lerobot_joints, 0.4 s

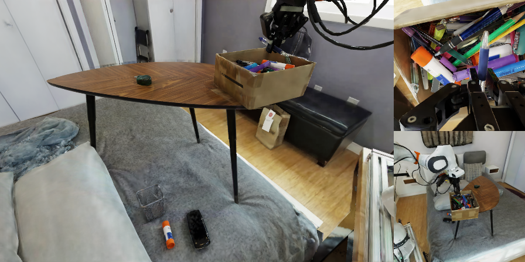R joints -12 -24 7 -139 -4 127 36, 466 -63 145, 17 -14 -98, 62 78 0, 11. Camera 304 542 279, 46 -65 -60, -81 -59 2
{"j1.pos": -12.3, "j2.pos": -24.2, "j3.pos": 6.6, "j4.pos": -139.4, "j5.pos": -3.8, "j6.pos": 127.0, "j7.pos": 35.7, "grip.pos": 13}

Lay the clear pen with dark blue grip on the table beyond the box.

{"j1.pos": -12.2, "j2.pos": -22.7, "j3.pos": 6.2, "j4.pos": -137.4, "j5.pos": -3.0, "j6.pos": 125.2, "j7.pos": 34.4, "grip.pos": 0}
